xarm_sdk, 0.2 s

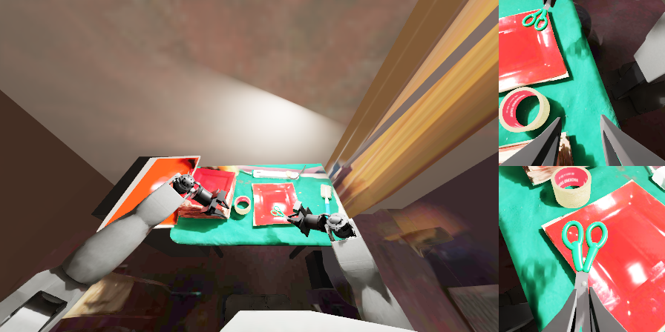R 430 -127 98, 40 63 -67, 84 -54 0, 12. L 434 166 166, -20 -68 -71, -96 28 0, 40. Base. Camera 159 59 742, 69 0 -72, 0 -100 -1
right.set_servo_cartesian([429.8, -127.4, 98.0, 179.9, -48.2, 57.5])
right.set_gripper_position(117)
left.set_servo_cartesian([434.1, 166.4, 166.2, 179.9, -45.0, -106.1])
left.set_gripper_position(379)
base.move(0.0, 0.0, 0.0)

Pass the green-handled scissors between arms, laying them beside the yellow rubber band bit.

right.set_servo_cartesian([432.9, -147.4, 94.8, 179.5, -47.7, 53.4])
right.set_gripper_position(60)
left.set_servo_cartesian([433.7, 166.2, 166.2, 179.8, -45.1, -106.0])
left.set_gripper_position(380)
